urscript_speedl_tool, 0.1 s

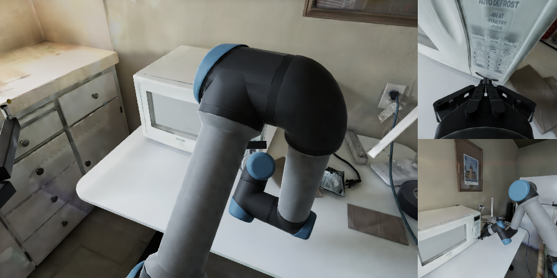R 142 680 742, -1 68 74, 100 0 2, 1. Camera 728, 0 60 80, 100 -1 0

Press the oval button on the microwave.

speedl(in_tool([0.000, 0.000, 0.000, 0.00, 0.00, 0.00]), a=5)
rq_move(255)
